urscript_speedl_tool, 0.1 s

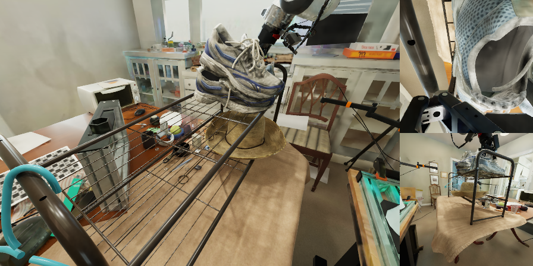R 207 136 740, -33 91 25, -61 -1 -79, 83. Camera 532, -1 52 85, 100 2 0

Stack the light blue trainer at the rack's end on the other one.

speedl(in_tool([0.000, 0.000, 0.000, 0.00, 0.00, 0.00]), a=5)
rq_move(14)
